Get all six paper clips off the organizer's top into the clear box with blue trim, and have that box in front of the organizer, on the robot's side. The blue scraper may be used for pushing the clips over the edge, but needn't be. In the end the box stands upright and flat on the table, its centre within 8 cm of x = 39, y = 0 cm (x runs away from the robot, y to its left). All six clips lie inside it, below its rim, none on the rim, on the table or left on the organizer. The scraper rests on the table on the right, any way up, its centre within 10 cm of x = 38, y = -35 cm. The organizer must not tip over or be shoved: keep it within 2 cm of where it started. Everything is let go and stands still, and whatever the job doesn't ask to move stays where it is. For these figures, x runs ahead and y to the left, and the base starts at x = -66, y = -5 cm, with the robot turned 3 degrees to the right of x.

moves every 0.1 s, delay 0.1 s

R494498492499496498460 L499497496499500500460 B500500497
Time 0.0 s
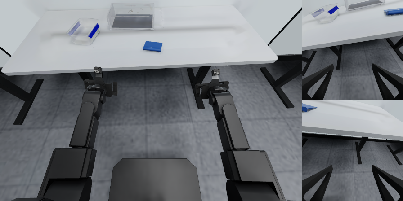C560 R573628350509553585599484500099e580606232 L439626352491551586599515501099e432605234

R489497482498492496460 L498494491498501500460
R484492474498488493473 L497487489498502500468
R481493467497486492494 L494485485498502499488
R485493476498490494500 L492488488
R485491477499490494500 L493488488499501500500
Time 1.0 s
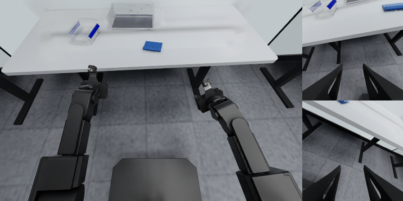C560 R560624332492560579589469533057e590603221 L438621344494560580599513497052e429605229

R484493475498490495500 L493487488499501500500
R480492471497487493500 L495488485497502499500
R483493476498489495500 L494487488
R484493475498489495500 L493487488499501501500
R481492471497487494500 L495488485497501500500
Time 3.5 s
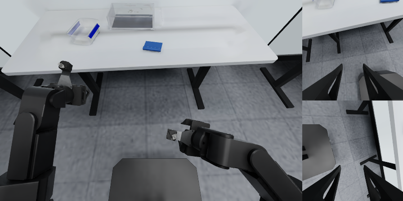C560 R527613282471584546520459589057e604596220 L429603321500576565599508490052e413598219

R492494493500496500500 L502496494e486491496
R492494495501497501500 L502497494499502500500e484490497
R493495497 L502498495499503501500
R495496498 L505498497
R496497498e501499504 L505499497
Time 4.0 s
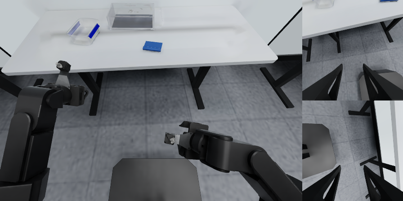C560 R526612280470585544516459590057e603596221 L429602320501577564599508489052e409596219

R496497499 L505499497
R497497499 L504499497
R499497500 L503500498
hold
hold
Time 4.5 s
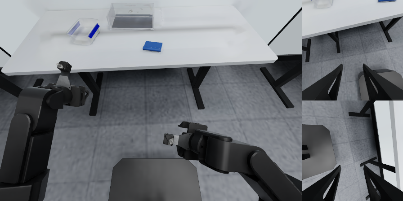C560 R524611280469584544516459590057e603596222 L430602320502577564599508488052e409596219

B505501500
B510502500
B514503499
B518504500
B520505500
B520505500
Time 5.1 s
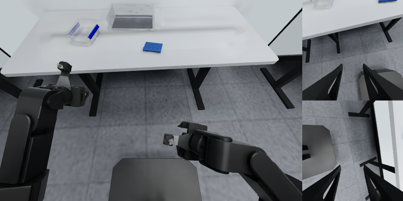C560 R522612278468584544515459590057e602597221 L428603317501577564599508489052e408597215

B521505500
B520505500
B520505500
B520505500
B520505500
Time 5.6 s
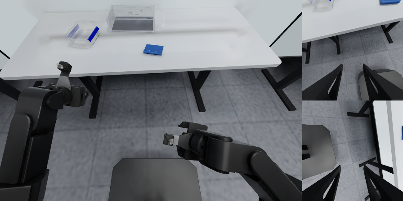C560 R527612279468584544515459590057e606597222 L432603319502577564599508488052e411597217

B521505500
B521505500
B521505500
B520505500
B520505500
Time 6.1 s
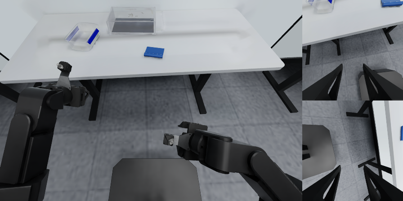C560 R525612278468584544515459590057e604597221 L430603318502577564599508488052e409597217

B520505500
B520505500
B520505500
B520505500
B520505500
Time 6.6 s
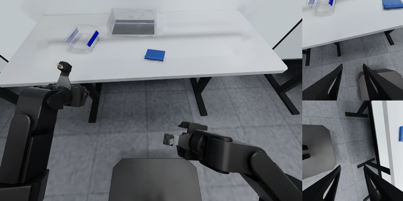C559 R521613279469584544516459590057e599598221 L426604319502577564599508487052e405598218

B521505500
B521505500
B521505500
B521505500
B520505500
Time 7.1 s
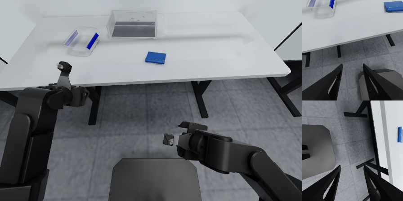C560 R522613279469584545517459590057e601597220 L428603320503577564599508486052e406597219

B520505500
B520505500
B520505500
B520506500
B520506499
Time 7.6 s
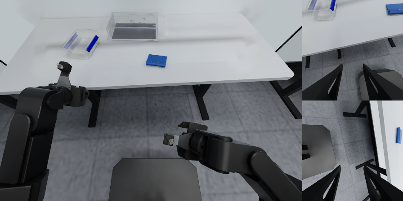C560 R524613281468584544515459590057e603597223 L429603320502577564599508488052e409597219

B520506500
B521505500
B521505500
B521505500
B520505500
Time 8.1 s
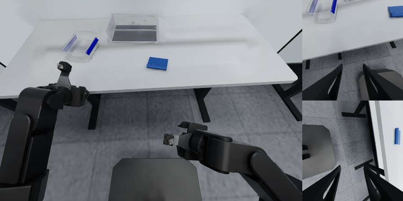C559 R526616282469584544516459590057e605600224 L432606322502577564599508487052e411600221

B520505500
B520505500
B520505500
B520505500
B520505500
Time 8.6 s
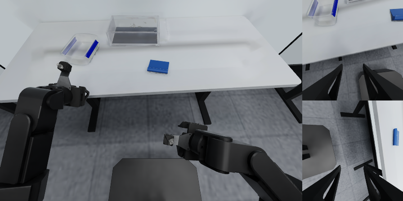C560 R526613276468584544515459590057e605598218 L431604315502577564599508488052e411598213

B520505500
B521505500
B521505500
B521505500
B521505500
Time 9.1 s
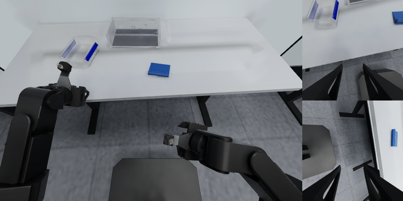C560 R523611282469584544516459590057e602596224 L429602323502577564599508487052e408596221

B520505500
B520505500
B520505500
B520505500
B520505500
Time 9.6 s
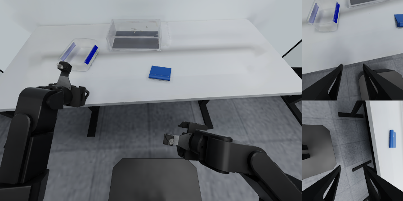C560 R527610283468584544515459590057e606595225 L432601322502577564599508488052e412595221

B520505500
B520505500
B520505500
B521505500
B521505500
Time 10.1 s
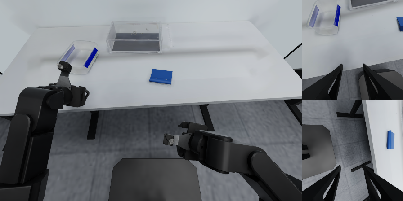C560 R522611279469584544516459590057e601596221 L427602318502577564599508488052e406595217

B521506500
B520506500
B520506500
B520505500
B520505500
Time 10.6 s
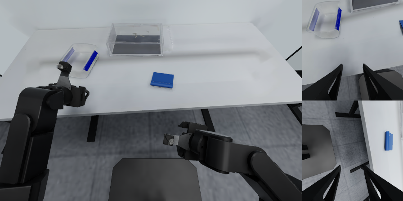C560 R523612280469584544516459590057e602596222 L429603320502577564599508487052e408596218

B520505500
B520505500
B521505500
B521505500
B521505500
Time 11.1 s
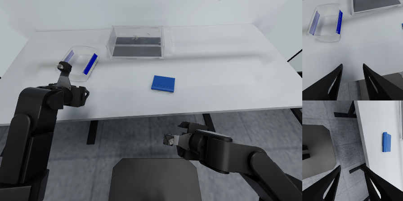C559 R523608284469584544517459590057e602593226 L429599325503577564599508487052e407592224

B521505499
B520505500
B520505500
B520505500
B520505500
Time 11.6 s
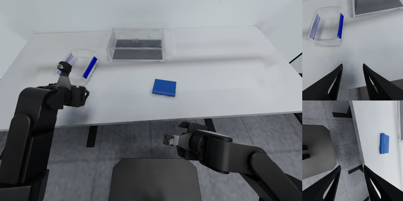C560 R524612282469584544516459590057e603596223 L430603322502577564599508487052e408596221

B520505500
B520505500
B520505500
B520505500
B520505500
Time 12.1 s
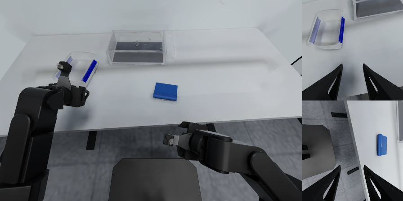C560 R524612281469584544516459590057e603596223 L430602322502577564599508487052e409596220

B521505500
B521505500
B521505500
B521505500
B520505500
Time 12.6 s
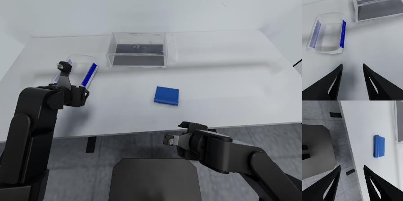C560 R528614276469584544515459590057e607598219 L433604316502577564599508488052e413598215

B520506500
B520506500
B520505500
B520505500
B520505500
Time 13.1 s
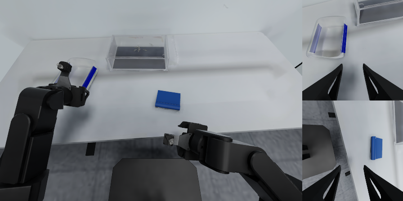C560 R526611277469584544516459590057e605596219 L431602317502577564599508487052e410596216

B520505500
B520505500
B521505500
B521505500
B521505500
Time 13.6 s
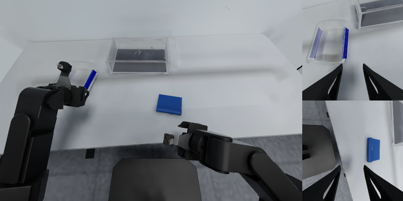C560 R521609282469584544516459590057e600594225 L427600322502577564599508488052e406594221

B521505500
B520505500
B520505500
B520505500
B520505500
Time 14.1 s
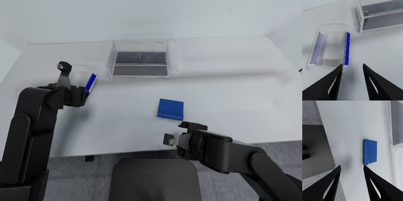C560 R528612281469584544516459590057e607596224 L433602321502577564599508488052e413596220

B520505500
B520505500
B520505500
B520506500
B521506500
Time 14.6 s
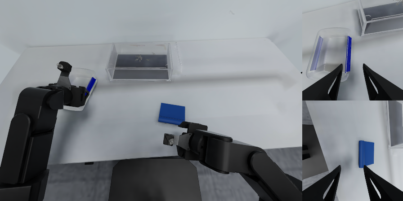C560 R525613279469584544516459590057e604597221 L431603320502577564599508487052e409597219

B521506500
B521505500
B521505500
B520505500
B520505500
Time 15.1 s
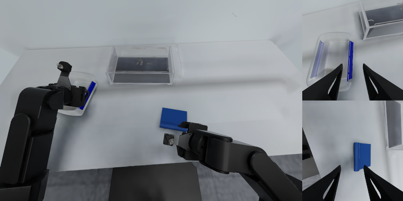C560 R524607283469584544516459590057e603592225 L429598323502577564599508487052e408592221

B520505500
B520505500
B520505500
B520505500
B515504500
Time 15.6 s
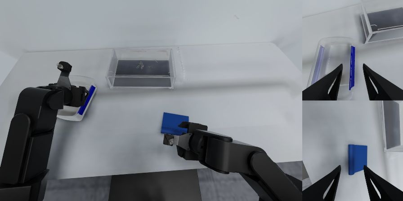C560 R524612281469584544516459590057e603597223 L429603320502577564599508488052e409596219

B511503500
B506502500
hold
hold
hold
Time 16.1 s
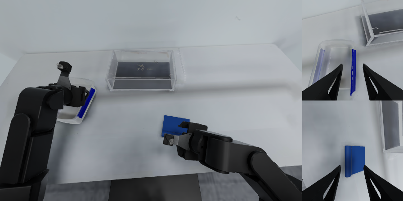C560 R524613281468584544515459590057e603598225 L429603320501577564599508489052e409597219

hold
R498510503498503493500 L500510496493501501500
R497520506497506486500 L500521492487502502500
R489516505497503493500 L501516496491501502500
R490517501497501497500 L499514500496500501500e489493503
R499520501497501495500 L500514501e488492501
R498523499496501496500 L497518498496501502500
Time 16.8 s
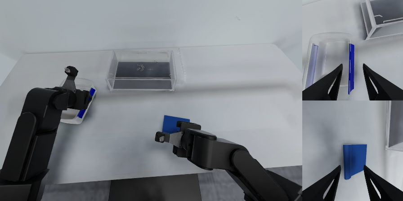C560 R524618284483588544514458590057e597601227 L430610318501583556599508486052e407596220

R497519500498501497500 L499517497496500500500
R496515498498501498500 L500514498
R496510497 L500513497
R496506497 L501513497e493495499
R496504497 L500514496e492494499
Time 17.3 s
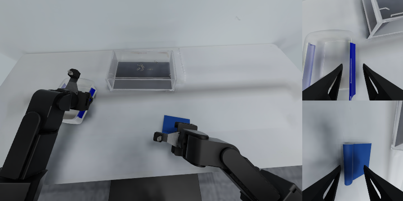C560 R524623285488589544513457589057e596602227 L429614319500584555599508486052e405594220

R496504497 L499514495497502501500
R496504497 L498513497
R497504497 L500511497
R498504497 L500508497
R499503498e496502494 L500506497
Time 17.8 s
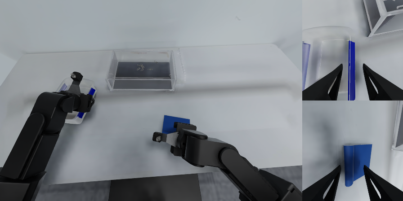C560 R524624285488589544513458590057e595602227 L429617319501584554599509485052e403593220

R499502498e496502494 L500505497
L500505496
R504500502 L500504497
R504500502 L500502498
R502500501
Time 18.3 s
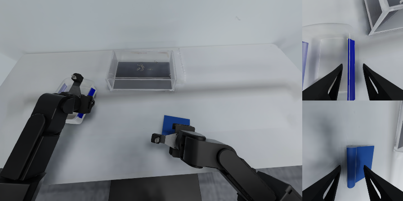C560 R523625284487590543513459590057e594602226 L429619318501585553599508485052e403593219

hold
hold
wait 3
R502500502500500500489 L500500498500500500491
R503500504500499500489 L500500496500500500491
R503501505500499500483 L500499496500500500483
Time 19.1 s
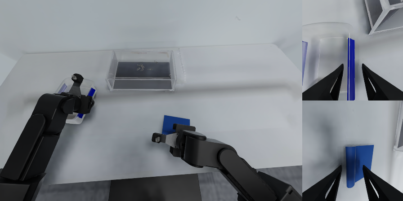C560 R523625284487590543513459590049e594602226 L429619317501585552599508485045e403593219

R503502507500500500489 L499497499501500500488
R503505504500500500492 L499496502501500500486
R502505503 L499496501501500500492e493495502
R502506501 L499496502e492494502
R503505502 L499496501
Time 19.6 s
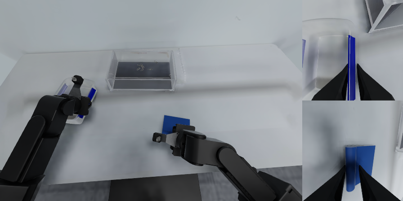C560 R523627285486589542513459590033e595602225 L429620316501586552599508485021e403593218

R503505500499500499493 L501496502501500500494
R503506498499500499493e497501494 L502497501501500500493
R502506497499500498471e496501492 L501497502501500500491
R502505497499501499475 L502498501501500500492
R502505497498501499477 L500498501501500500493
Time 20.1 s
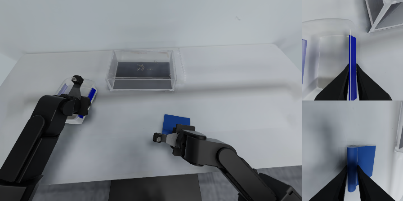C560 R523627285485589544513458590024e594602224 L429620316501586552599508485016e401592218

R502505497498501499477 L500499500500500500493e495496502
R502505497498500499477 Le495496502
R502505496
R502505497
R501505497
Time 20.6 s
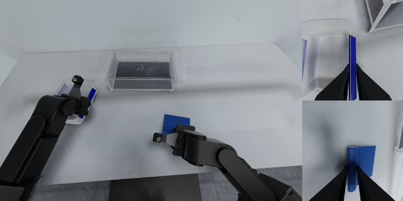C560 R523627285485589544513458590024e594602224 L429620316500585552598509485016e400591218

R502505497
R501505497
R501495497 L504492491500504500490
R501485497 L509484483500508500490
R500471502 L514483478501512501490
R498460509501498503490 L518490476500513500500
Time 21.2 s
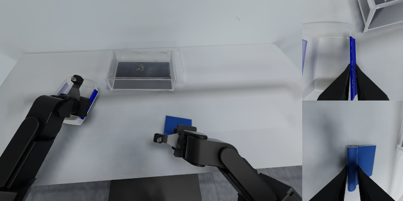C560 R525626283489591539512462592024e596601227 L432615313505585553597508477011e398588217

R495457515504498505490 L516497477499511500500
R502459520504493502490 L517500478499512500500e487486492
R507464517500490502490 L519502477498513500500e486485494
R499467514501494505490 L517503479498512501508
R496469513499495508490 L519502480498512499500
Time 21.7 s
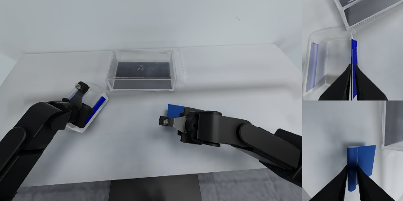C560 R526610290482592536513466593024e611584259 L440612304515584551590510457010e391582213

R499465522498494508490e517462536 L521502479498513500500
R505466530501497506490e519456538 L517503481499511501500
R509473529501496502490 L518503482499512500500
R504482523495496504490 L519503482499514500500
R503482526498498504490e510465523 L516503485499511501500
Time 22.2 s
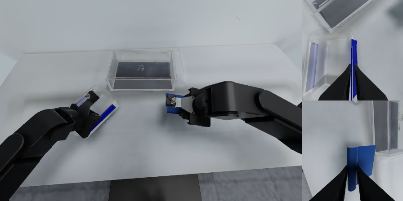C560 R525598296467591526510476597024e617571268 L451612297527585546577509437010e388579214

R508479537500500502490e511458525 L517503486499511500500
R510484533497497499490 L521502487499514500500
R506489530497498500490 L516502491499511501500
R505489532497499501490 L518501496499511500500
R504488535496499501490e500469520 L520502496499514500500
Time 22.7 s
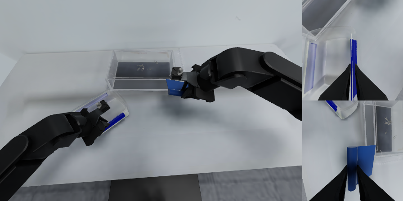C560 R528591310462591518507483598023e620557277 L459613290536585538561509422010e386578217

R504488534498500501490e499468520 L517502498500511500500
R507491534499499498490 L515503502500510500500
R505495532496498499490 L518504504499512500500
R504497531496500499490 L515504507499510500500
R501491535497500500490e488477521 L517505509499510500500
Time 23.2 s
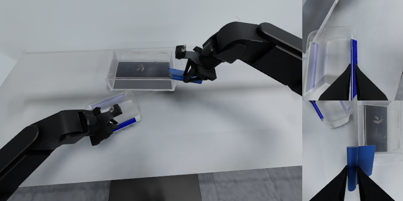C560 R531587326461591512505489599023e618547284 L469612289544585529541510409010e387579226

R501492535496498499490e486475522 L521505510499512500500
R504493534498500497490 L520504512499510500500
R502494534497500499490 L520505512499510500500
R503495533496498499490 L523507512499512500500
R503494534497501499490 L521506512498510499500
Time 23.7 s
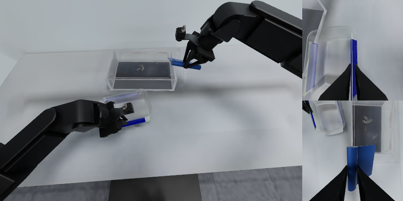C560 R533585341461592504501496600023e612540292 L478613292549585519520510403010e391582239

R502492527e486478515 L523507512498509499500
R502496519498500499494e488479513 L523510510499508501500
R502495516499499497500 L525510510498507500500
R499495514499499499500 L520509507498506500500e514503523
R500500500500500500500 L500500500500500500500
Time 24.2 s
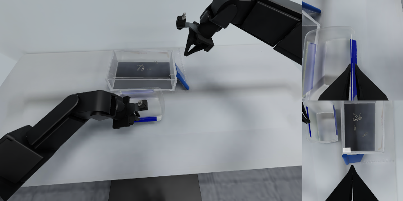C560 R534584351461592501502500600000e606534298 L489614297552585511504510401011e398585251

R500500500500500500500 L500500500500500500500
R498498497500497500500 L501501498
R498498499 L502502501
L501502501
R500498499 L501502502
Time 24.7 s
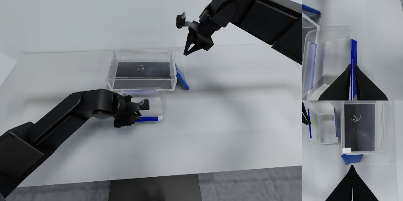C560 R532584354461592500500500600000e604534302 L488614298552585512505511401010e399584252

R499498499 L501501501
R499498499 L504502502
L507502504
R499498499 L507503503
R499498500 L507503504499501500500
R499497500 L507504504
R499497500 L507504505
